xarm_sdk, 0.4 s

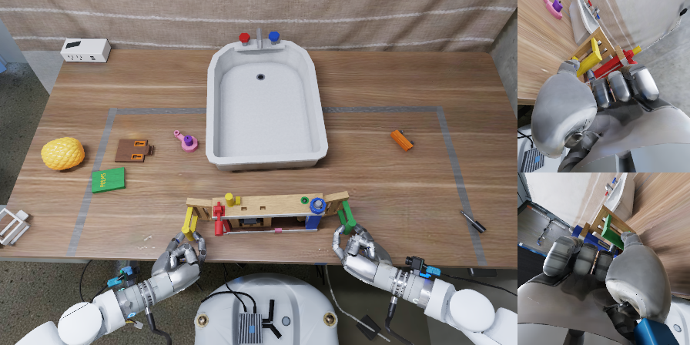R 406 -198 71, 99 12 -8, 13 -99 1, 17, tips -46 -148 231, -44 -171 231, -20 -142 134, 1 -143 131, 21 -149 123. L 396 185 62, 100 -3 -7, -3 -100 2, 16, tips -63 152 217, -62 177 218, -32 149 122, -11 150 120, 9 156 112. Camera 158 9 845, 46 1 -89, -1 -100 -1
right.set_servo_cartesian([406.3, -198.2, 70.6, 172.1, -85.6, 15.1])
right.set_gripper_position(150)
right.move_thumb(-46.4, -148.3, 231.5)
right.move_index(-44.2, -171.2, 231.0)
right.move_middle(-19.9, -142.2, 134.3)
right.move_ring(1.1, -143.1, 130.9)
right.move_little(20.8, -148.5, 123.4)
left.set_servo_cartesian([395.9, 184.6, 62.0, 162.5, -85.9, 15.8])
left.set_gripper_position(145)
left.move_thumb(-63.0, 152.1, 217.2)
left.move_index(-62.1, 177.2, 217.7)
left.move_middle(-31.7, 149.1, 122.3)
left.move_ring(-10.6, 150.5, 119.6)
left.move_little(9.0, 156.4, 112.4)

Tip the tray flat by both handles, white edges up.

right.set_servo_cartesian([391.9, -192.6, 69.3, 175.1, -85.3, 6.7])
right.set_gripper_position(0)
right.move_index(-44.1, -171.1, 230.9)
right.move_middle(-19.9, -142.2, 134.2)
left.set_servo_cartesian([382.3, 176.3, 62.1, 162.3, -85.7, 21.3])
left.set_gripper_position(0)
left.move_index(-62.1, 177.0, 217.7)
